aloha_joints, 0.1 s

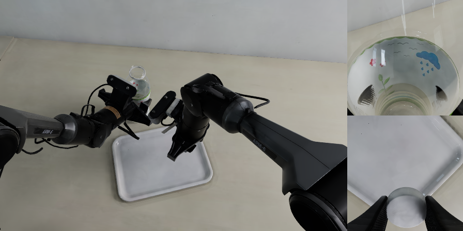R joints 41 112 -85 1 62 -22, 305 -31 117, 9 9 -99, 89 -46 4, 39. L joints -23 112 -45 -8 -32 11, 437 123 98, 84 -28 -47, -39 -91 -13, 60. Camera -8 -33 702, 55 7 -83, 12 -99 0
[-0.402, 1.958, -0.790, -0.133, -0.564, 0.197, 0.60, 0.723, 1.961, -1.490, 0.010, 1.084, -0.376, 0.39]

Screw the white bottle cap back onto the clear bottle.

[-0.466, 1.948, -0.782, -0.215, -0.652, 0.318, 0.21, 0.727, 1.873, -1.545, 0.007, 1.120, -0.372, 0.00]
